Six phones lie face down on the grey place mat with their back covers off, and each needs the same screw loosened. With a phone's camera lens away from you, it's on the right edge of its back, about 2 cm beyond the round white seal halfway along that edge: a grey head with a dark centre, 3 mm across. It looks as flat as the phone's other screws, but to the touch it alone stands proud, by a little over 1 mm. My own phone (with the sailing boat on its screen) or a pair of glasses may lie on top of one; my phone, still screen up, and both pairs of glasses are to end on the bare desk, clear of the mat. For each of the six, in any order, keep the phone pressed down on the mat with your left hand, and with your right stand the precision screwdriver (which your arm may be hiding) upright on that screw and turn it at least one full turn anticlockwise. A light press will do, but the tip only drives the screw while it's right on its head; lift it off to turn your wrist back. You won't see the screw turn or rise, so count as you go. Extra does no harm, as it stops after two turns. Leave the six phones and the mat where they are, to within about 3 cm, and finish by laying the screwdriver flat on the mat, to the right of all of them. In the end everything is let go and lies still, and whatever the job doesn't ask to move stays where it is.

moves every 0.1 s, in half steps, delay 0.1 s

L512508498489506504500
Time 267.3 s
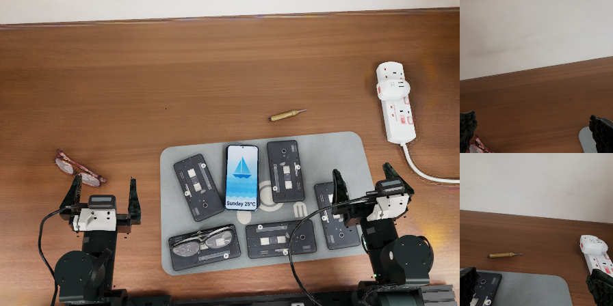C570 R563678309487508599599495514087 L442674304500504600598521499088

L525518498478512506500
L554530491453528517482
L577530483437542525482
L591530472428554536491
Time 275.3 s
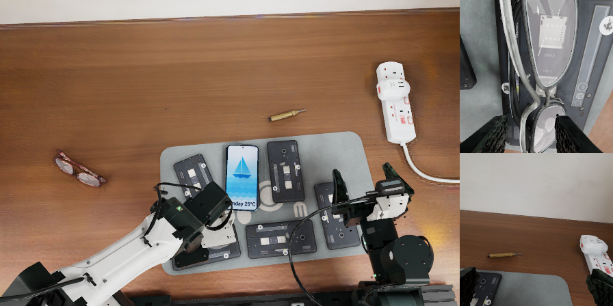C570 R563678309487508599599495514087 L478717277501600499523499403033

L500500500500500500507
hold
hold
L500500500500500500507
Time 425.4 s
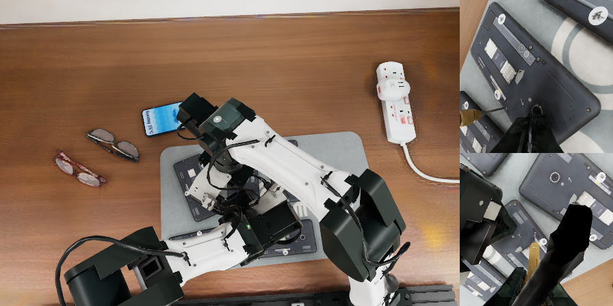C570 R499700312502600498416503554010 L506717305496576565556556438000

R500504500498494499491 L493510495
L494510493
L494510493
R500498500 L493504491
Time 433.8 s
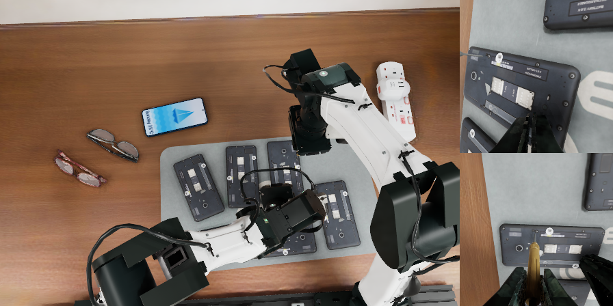C570 R539699327501600500510500401010 L532717307527576559519556419000

R502506496 L493514497
R502506496 L493514497
R502506496 L493514497
R502506494 L493514497
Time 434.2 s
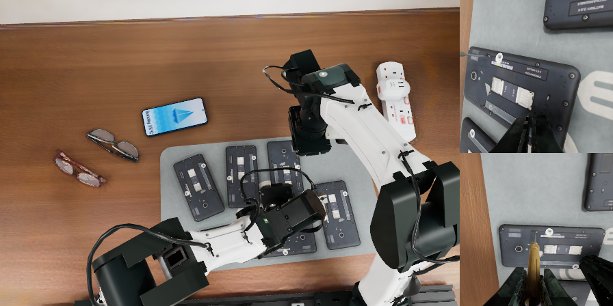C570 R539699327501600500510500401010 L532717307527576559519556419000

R502506494 L493514497
R502504496 L493514497
R502502496 L493514497
R502502496 L493514497
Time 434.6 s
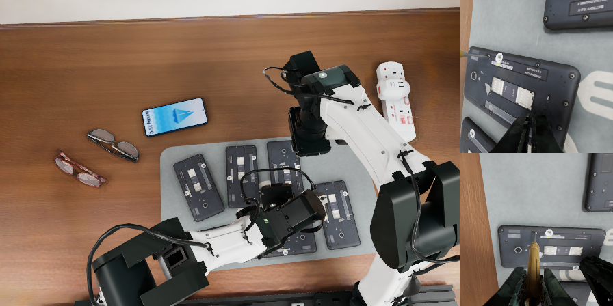C570 R539700327501600500510500400010 L532717307527576559519556419000

R502500496 L493514497
L493514497
L493514497
L493514497
R501502498 L493514497
L493514497
R502502496 L493514497
R502504496 L493514497
R502504496 L493514497
R502504496 L493514497
R502504496 L493514497
R502504496 L493514497
R502504496 L493514497
R502504496 L493514497
R502504496 L493514497
R502504496 L493514497
R502492496 L493514497
R502482496 L493514497
R502466501 L493514497
R504452502 L493514497
R514456513 L493514497
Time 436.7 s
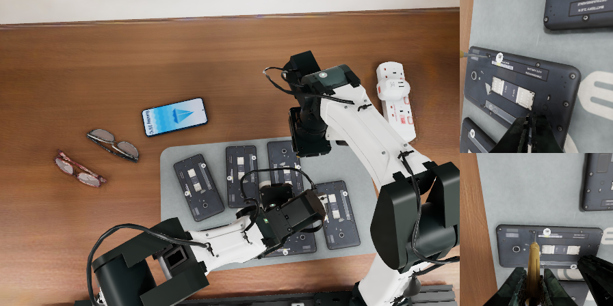C570 R540699324502600494510494401010 L532717307527576559519556419000

R519462537512500503491 L493514497
R516470533512500503491 L493514497
R514476528510500502491 L493514497
R509476526510498502491 L493514497
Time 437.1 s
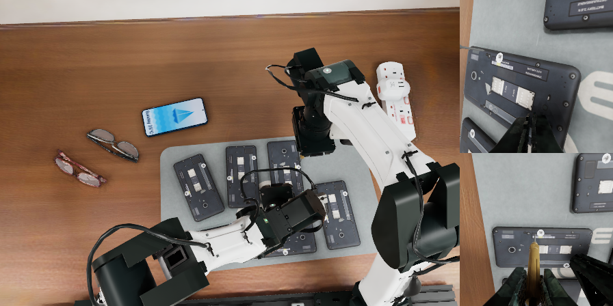C570 R541697325502600496510496401010 L532717307527576559519556419000

R507476525510498502491 L493514497
R507476525510500502491 L493514497
R507476525510500502491 L493514497
R505482519508500501491 L493514497
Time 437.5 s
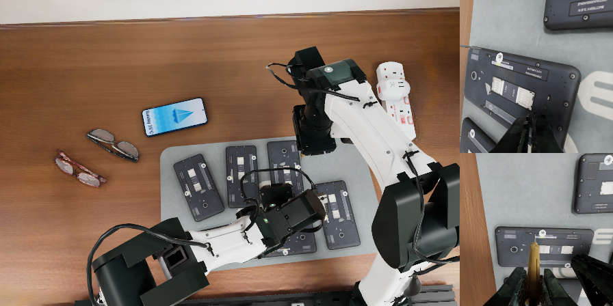C570 R541696327501600498510498401010 L532717307527576559519556419000

R500490509 L493514497
R495500502 L493514497
R491506500 L493514497
R488510497 L493514497
R487514494 L493514497
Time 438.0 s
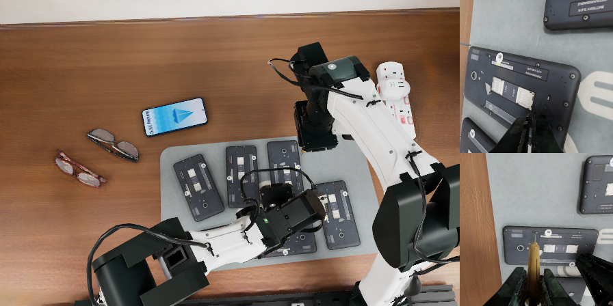C570 R541695328501600499510499401010 L532717307527576559519556419000

R488518493 L493514497
R490520489 L493514497
R491520485 L493514497
R493520486 L493514497
